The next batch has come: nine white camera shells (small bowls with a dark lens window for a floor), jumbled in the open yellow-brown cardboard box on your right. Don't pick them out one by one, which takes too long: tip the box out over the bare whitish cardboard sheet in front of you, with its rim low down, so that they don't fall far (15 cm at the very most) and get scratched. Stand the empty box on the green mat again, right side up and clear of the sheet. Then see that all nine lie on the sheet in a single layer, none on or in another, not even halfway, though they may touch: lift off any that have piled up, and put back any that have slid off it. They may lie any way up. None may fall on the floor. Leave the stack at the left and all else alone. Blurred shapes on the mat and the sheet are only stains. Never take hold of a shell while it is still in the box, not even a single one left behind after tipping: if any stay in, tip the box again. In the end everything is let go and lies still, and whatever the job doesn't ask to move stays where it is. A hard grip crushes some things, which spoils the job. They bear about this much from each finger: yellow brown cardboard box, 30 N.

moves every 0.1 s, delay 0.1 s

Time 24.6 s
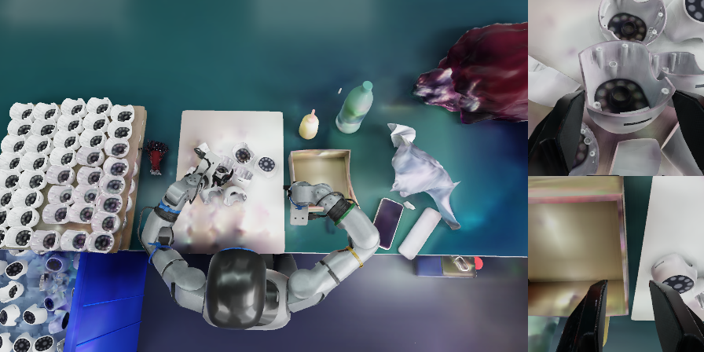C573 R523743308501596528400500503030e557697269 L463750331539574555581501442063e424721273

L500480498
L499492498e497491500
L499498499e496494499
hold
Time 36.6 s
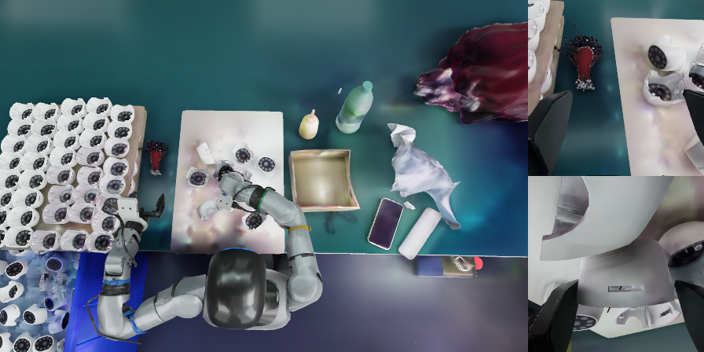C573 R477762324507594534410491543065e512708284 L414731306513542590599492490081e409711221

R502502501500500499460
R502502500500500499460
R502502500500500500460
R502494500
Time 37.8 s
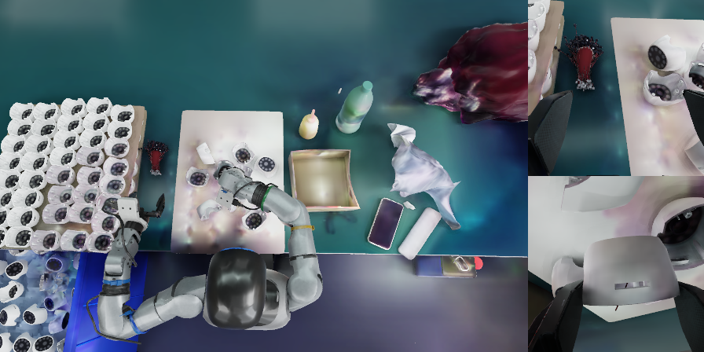C573 R478754324508593535410492543062e514704285 L414731306513542590599492490081e409711221

R497496500
R498497500
R499498500
hold
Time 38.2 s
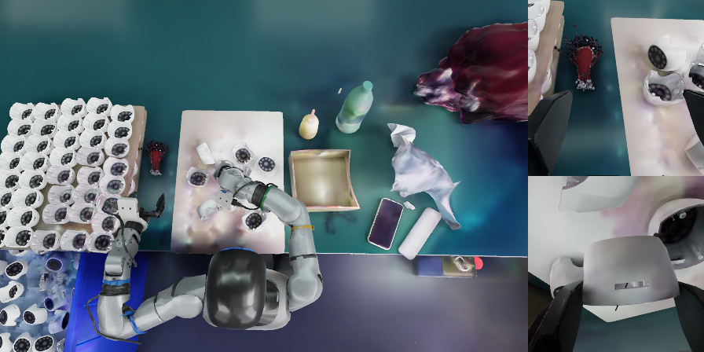C573 R477753324507593535410491542062e515703285 L414731306513542590599492490081e409711221

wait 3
R511497494505492498490
R522495488510484497490
R533496481516476495490
R532499475518470495490
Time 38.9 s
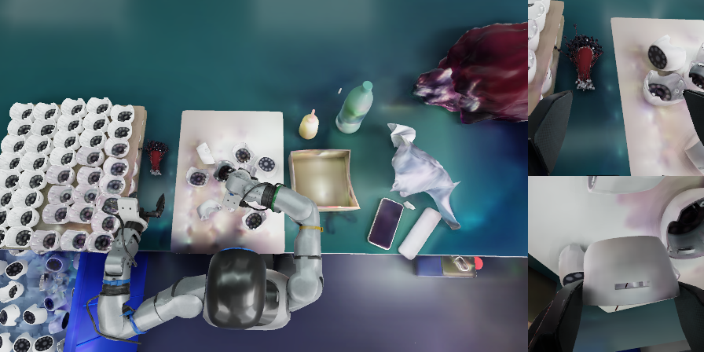C573 R484751323505591542406490534062e523701285 L414731306513542590599492490081e409711221

R531509473519468495490
R530518474518469495490
R517527479513476497490
R508528487509484498490
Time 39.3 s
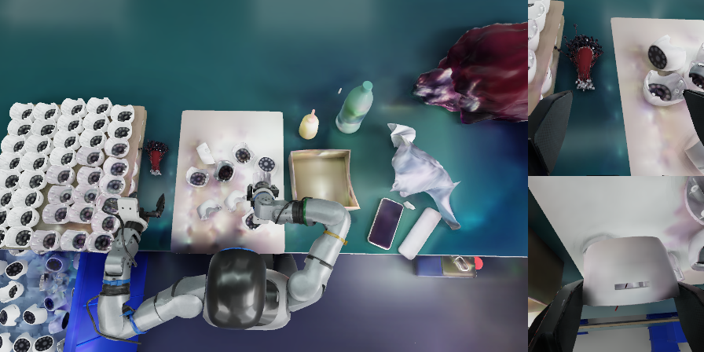C573 R497754315494580559400493500062e542701281 L414731306513542590599492490081e409711221

R499524493504491500490
R499519498502496500490
R498511499
R498506499
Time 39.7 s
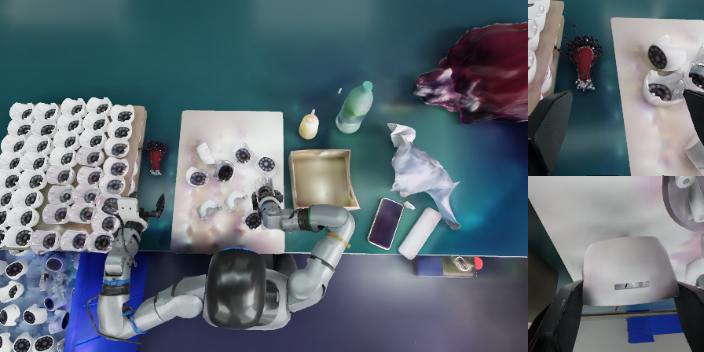C573 R498761313489577562401494490062e545706280 L414731306513542590599492490081e409711221

R499503498
R499503498
R499503498
R499503498
R499502498
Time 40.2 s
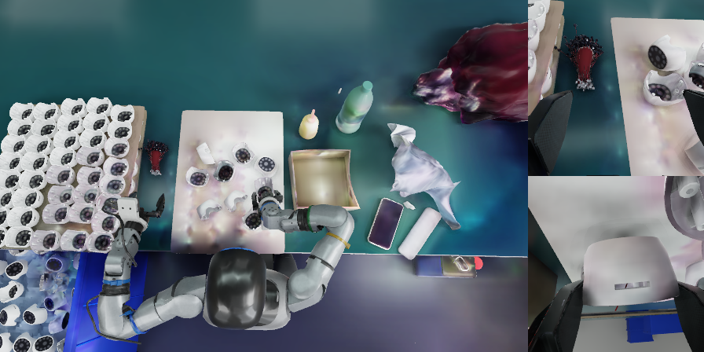C573 R498762313488577563401493490062e545706280 L414731306513542590599492490081e409711221

R499501499
hold
hold
R499500499500500500521
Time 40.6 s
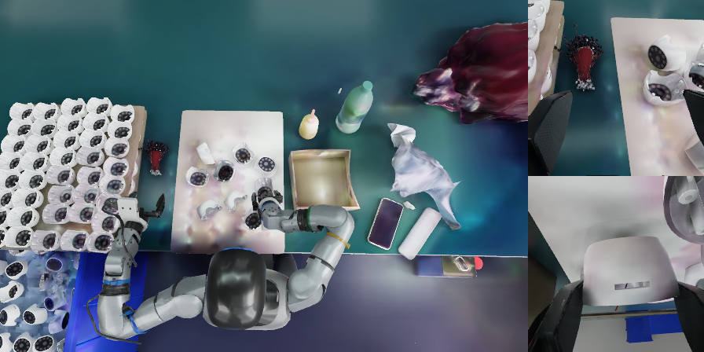C573 R498762313488577563401493489062e545707280 L414731306513542590599492490081e409711221

R499500499500500500521
R500500499500500500518
hold
hold
